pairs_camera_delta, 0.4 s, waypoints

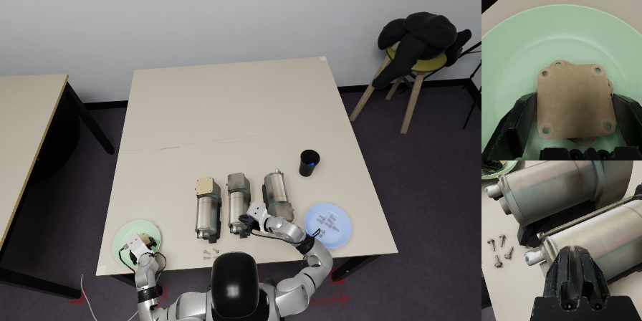R 1 213 1078, -76 -5 65, 44 -77 46, 4. L -395 332 1160, -45 -19 87, 79 -53 30, 71. Camera 1174, -2 -52 -85

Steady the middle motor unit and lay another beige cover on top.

R: position x=+0 y=+6 z=+4 rotation rx=-1.5 ry=+0.3 rz=-0.6 grip=+1 | L: position x=-1 y=-16 z=-24 rotation rx=+0.3 ry=-0.2 rz=+0.0 grip=-41
